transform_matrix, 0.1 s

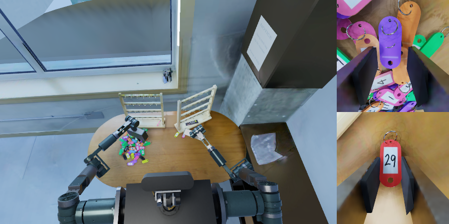R 560 -221 20, 42 -21 -88, -44 -90 0, 20. L 535 197 24, -12 -18 -98, -50 -84 21, 30. Camera -95 -11 1415, 53 -1 -85, -5 -100 -2
right matrix: 0.794 -0.444 0.416 0.560 -0.391 -0.896 -0.210 -0.221 0.466 0.005 -0.885 0.020; gripper: 0.020
left matrix: 0.858 -0.500 -0.115 0.535 -0.513 -0.840 -0.176 0.197 -0.009 0.210 -0.978 0.024; gripper: 0.030

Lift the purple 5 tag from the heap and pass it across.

right matrix: 0.793 -0.443 0.417 0.560 -0.389 -0.896 -0.213 -0.221 0.468 0.007 -0.883 0.019; gripper: 0.014
left matrix: 0.856 -0.504 -0.114 0.535 -0.517 -0.837 -0.179 0.197 -0.006 0.212 -0.977 0.021; gripper: 0.029
